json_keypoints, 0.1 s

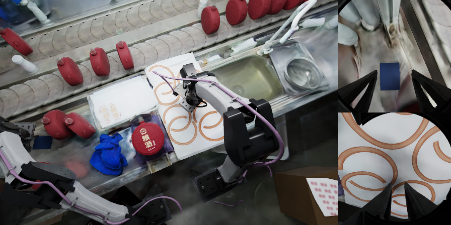R 344 -190 60, 2 1 -100, 41 -91 -1, 26. L 483 540 65, 21 42 -88, 93 -37 4, 71. Camera 151 -3 764, 27 -11 -96, -39 -92 0
{"right": {"points": [341.4, -192.0, 179.5, 334.5, -169.4, 59.7, 353.0, -211.1, 59.4]}, "left": {"points": [457.9, 489.8, 171.0, 524.8, 523.2, 66.7, 440.5, 557.0, 63.1]}}

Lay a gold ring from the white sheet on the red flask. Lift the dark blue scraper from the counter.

{"right": {"points": [346.4, -189.4, 174.7, 337.6, -168.9, 54.8, 356.6, -208.9, 54.7]}, "left": {"points": [456.4, 495.0, 147.1, 520.0, 524.1, 39.3, 434.5, 558.2, 37.4]}}
